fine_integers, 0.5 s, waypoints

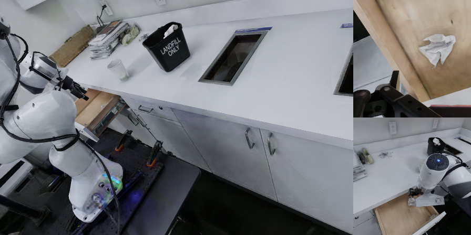R 321 534 12, 20 -9 -97, 47 88 1, 87. Camera -19 -665 533, 41 63 -66, 51 -76 -41
32098,53436,1247,7019,28329,-621,8725

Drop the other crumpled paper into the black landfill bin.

29479,57242,-4363,8828,28042,-954,8760
